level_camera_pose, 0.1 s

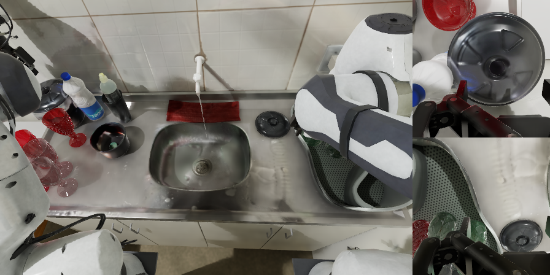R 263 533 340, 3 100 8, -96 0 29, 88. L -685 507 633, 5 100 0, -99 5 14, 88. Camera 914, -5 83 55, 100 7 0
R566633335503600508404500529088 L329627408505600500401505514088

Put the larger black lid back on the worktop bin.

L329625407505600499401505514087
